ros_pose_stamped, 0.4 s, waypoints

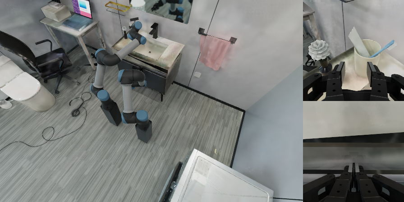R 595 128 350, 96 0 -28, 0 -100 0, 1. L 832 364 714, 56 65 -52, 76 -65 1, 34. Camera -499 -637 1674, 46 26 -85, 49 -87 0
right_pose: {position: {x: 0.5951, y: 0.1280, z: 0.3499}, orientation: {x: 0.799, y: 0.000, z: 0.602, w: 0.001}}
right_gripper: {position: 0.0014}
left_pose: {position: {x: 0.8316, y: 0.3643, z: 0.7139}, orientation: {x: -0.790, y: -0.369, z: -0.447, w: 0.202}}
left_gripper: {position: 0.0342}

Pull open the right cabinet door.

right_pose: {position: {x: 0.6039, y: 0.1274, z: 0.3489}, orientation: {x: 0.799, y: -0.001, z: 0.601, w: 0.001}}
right_gripper: {position: 0.0000}
left_pose: {position: {x: 0.8954, y: 0.4107, z: 0.6753}, orientation: {x: -0.767, y: -0.421, z: -0.424, w: 0.233}}
left_gripper: {position: 0.0344}
